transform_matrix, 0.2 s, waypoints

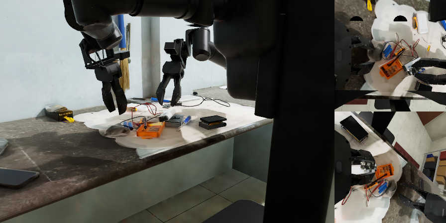R 286 110 97, -26 48 -84, 88 48 0, 42. L 321 319 95, 3 -21 -98, -99 -14 0, 51. Camera -558 824 351, 74 -63 -25, -65 -76 0
right matrix: -0.401 0.877 -0.265 0.286 0.733 0.481 0.482 0.110 0.550 -0.001 -0.835 0.097; gripper: 0.042
left matrix: 0.140 -0.990 0.032 0.321 -0.968 -0.144 -0.208 0.319 0.210 -0.002 -0.978 0.095; gripper: 0.051

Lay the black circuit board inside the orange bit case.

right matrix: -0.421 0.866 -0.270 0.286 0.727 0.500 0.471 0.129 0.543 0.002 -0.840 0.098; gripper: 0.035
left matrix: 0.148 -0.988 0.036 0.327 -0.967 -0.152 -0.206 0.331 0.209 -0.004 -0.978 0.095; gripper: 0.050
